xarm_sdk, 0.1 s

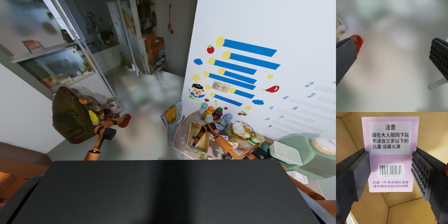R 406 -286 80, 0 1 -100, 77 -64 -1, 37. L 562 398 362, 76 1 -65, 0 -100 -2, 73. Base. Camera 58 -1 1060, 62 -1 -78, -1 -100 0
right.set_servo_cartesian([406.0, -286.0, 80.4, -179.6, -0.2, 50.4])
right.set_gripper_position(430)
left.set_servo_cartesian([561.9, 397.6, 361.7, -178.3, -49.5, -1.2])
left.set_gripper_position(850)
base.move(0.0, 0.0, 0.0)

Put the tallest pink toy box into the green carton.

right.set_servo_cartesian([404.4, -288.1, 67.6, -179.5, -0.1, 50.3])
right.set_gripper_position(344)
left.set_servo_cartesian([561.8, 397.8, 361.7, -178.3, -49.5, -1.2])
